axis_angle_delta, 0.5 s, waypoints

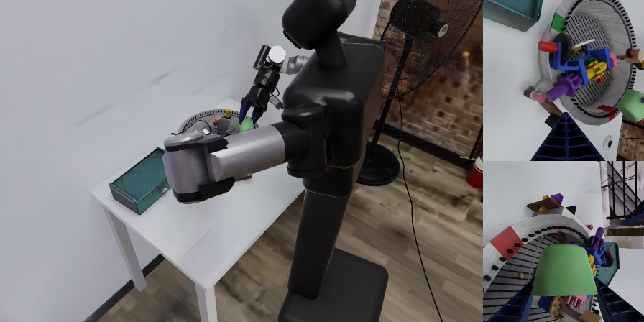R 321 -143 166, 1 78 -62, 25 60 76, 66. L 335 76 183, 37 -54 -76, 3 -81 59, 0. Camera -151 858 1044, 31 -65 -70, -90 -44 1

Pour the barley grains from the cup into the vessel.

right position: -1.0 0.3 1.2; rotation: -0.42 -0.83 0.37 22.1; gripper: 2.5
left position: 0.0 0.0 0.0
